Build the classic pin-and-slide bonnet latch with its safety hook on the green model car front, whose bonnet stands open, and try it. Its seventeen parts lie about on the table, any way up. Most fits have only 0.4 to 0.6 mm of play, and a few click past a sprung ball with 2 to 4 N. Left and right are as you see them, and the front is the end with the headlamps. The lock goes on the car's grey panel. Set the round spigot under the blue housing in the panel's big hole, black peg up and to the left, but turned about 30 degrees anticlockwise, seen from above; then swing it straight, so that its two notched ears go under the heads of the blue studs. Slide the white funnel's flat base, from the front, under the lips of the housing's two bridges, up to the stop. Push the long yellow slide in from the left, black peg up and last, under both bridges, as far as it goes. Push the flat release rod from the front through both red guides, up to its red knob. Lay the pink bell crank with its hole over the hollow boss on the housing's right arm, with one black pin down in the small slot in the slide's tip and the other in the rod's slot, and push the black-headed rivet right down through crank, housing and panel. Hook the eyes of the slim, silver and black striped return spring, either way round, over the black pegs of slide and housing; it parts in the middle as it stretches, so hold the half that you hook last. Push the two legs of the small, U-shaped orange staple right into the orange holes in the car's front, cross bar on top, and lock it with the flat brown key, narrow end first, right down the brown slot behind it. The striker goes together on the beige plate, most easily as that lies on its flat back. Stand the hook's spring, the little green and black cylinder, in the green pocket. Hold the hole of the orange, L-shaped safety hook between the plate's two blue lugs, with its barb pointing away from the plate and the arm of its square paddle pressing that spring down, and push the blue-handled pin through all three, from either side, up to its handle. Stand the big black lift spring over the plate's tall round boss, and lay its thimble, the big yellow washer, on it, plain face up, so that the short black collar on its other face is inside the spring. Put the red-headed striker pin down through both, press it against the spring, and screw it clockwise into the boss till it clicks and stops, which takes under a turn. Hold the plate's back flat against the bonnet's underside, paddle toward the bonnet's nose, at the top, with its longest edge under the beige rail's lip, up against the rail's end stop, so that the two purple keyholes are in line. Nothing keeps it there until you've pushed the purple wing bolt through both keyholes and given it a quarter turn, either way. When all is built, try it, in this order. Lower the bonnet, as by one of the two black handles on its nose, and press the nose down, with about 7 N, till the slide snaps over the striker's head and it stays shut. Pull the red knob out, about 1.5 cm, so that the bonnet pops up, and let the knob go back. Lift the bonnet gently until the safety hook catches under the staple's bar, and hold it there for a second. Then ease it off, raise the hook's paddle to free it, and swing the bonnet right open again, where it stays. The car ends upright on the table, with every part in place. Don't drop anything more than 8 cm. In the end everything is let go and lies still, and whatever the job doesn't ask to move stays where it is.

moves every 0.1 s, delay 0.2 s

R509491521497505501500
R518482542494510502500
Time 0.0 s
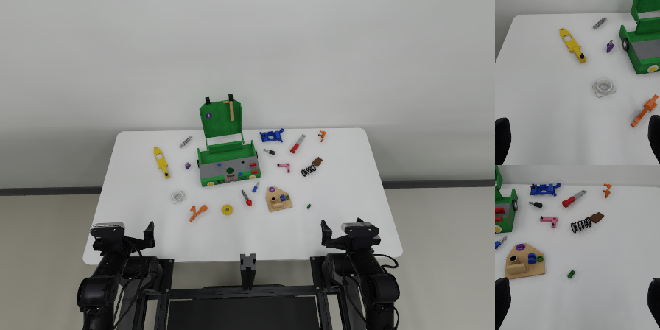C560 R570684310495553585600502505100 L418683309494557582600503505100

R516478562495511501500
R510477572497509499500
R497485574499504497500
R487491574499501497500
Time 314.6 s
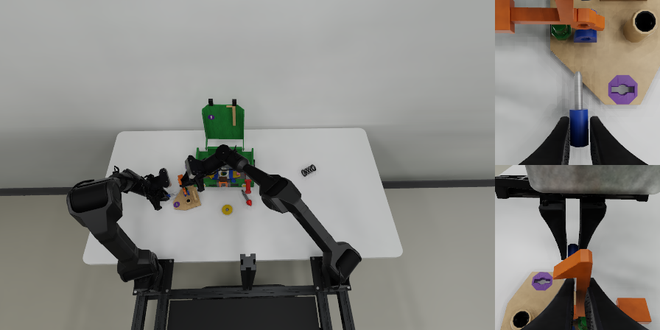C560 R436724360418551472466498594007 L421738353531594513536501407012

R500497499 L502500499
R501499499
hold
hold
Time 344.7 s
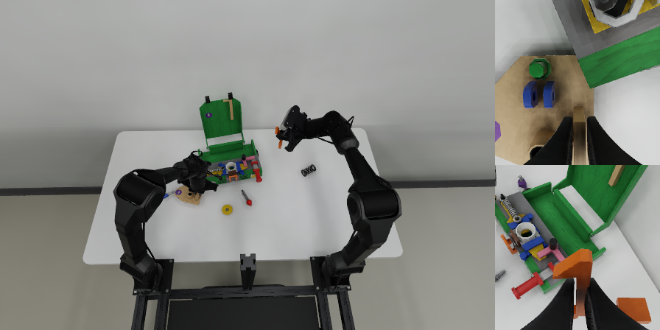C560 R528679386439570537542489590007 L453736358487599502597513481008

L492499490498498501493
L490498488497498502493
L490498488496498502493
L488498487496498503493
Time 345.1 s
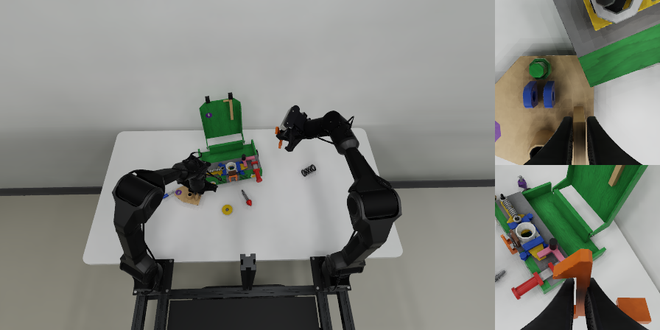C560 R528679386439570537542489590007 L453736357488599504597512481008

L487498486496498503493
L489498487496498503493
L494499492497498502493
L497499495497498501493
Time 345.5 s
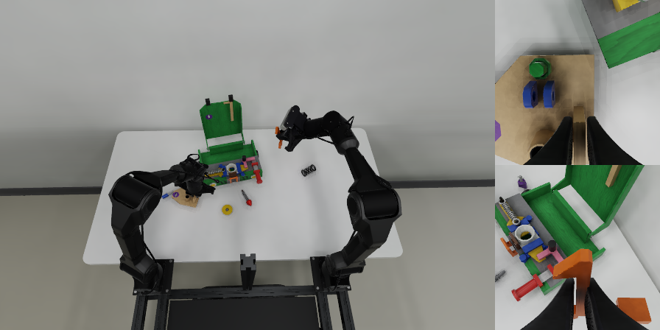C560 R528679386439570537542489590007 L450736355487599503597513481008

L497499495497498501493
L497499495497498501493
L497499496498498501493
L498499497
L500499498
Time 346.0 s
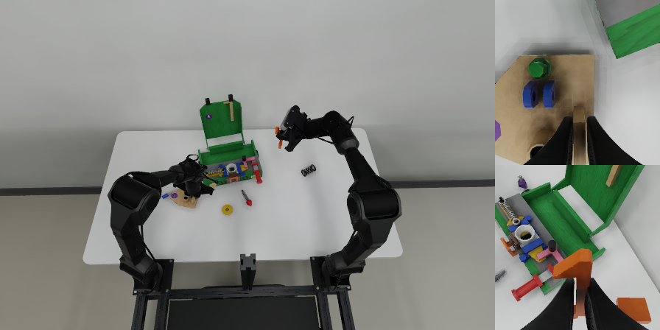C560 R528679386439570537542489590007 L449736354486599501597514481008

hold
hold
hold
hold
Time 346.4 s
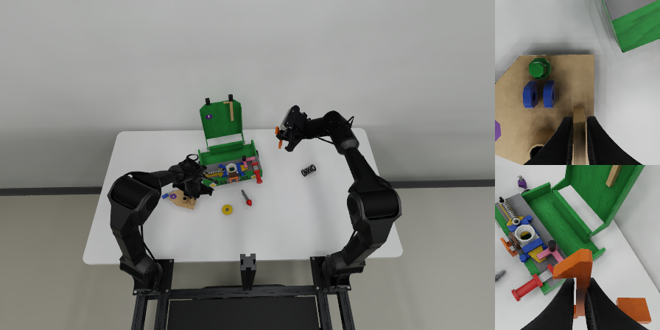C560 R528679386439570537542489590007 L448736353485599500597515481008

L502499500503494497493
L502498500507487495493
L503497501510483494493
L505496504512481493493
L506497507513481492493
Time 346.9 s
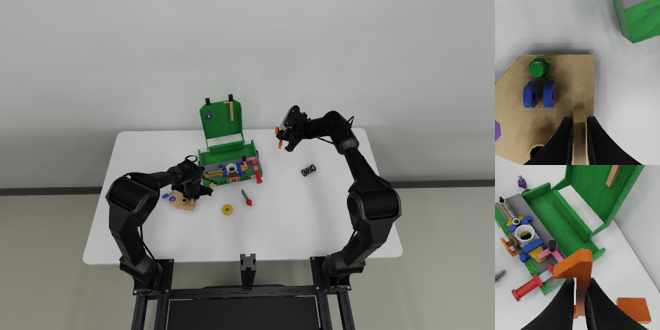C560 R528679386439570537542489590007 L448736351486599500599514490008

L506499509514481491493
L507500510515481491493
L507501510515481492493
L506501510512488494493
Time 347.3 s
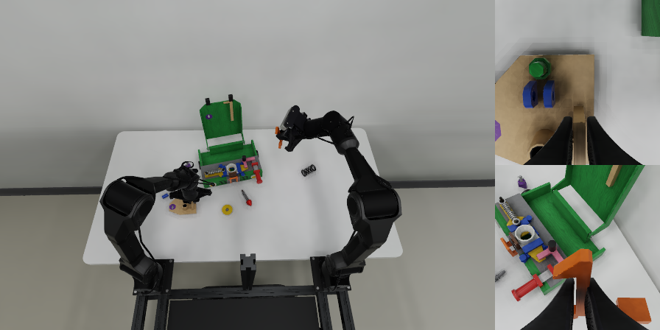C560 R528679386439570537542489590007 L448737349491599506599508515008

L506500510509495496493
L506501510506500497493
L506502509504501497493
L506501508504502498493
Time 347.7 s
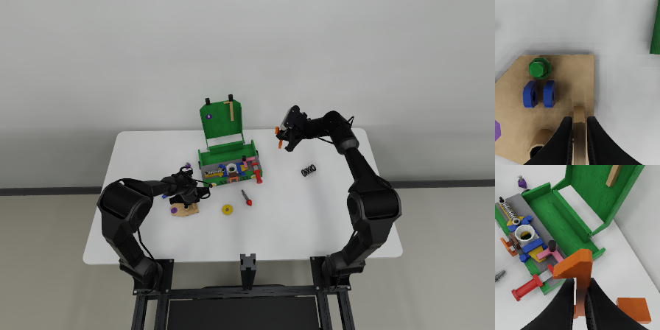C560 R528679386439570537542489590007 L447738350493599514595503530008

L506501508504502498493
L506501508503502498493
L505501507503502498493
L505501507503502498493
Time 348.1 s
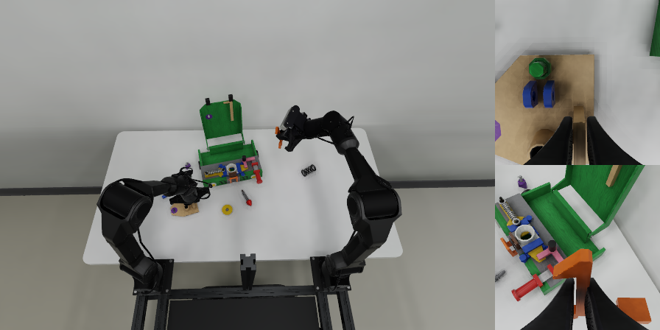C560 R528679386439570537542489590007 L447738350493599514595502531008

L505501507503502498493
L504500505502502499493
L503500503
L503500503
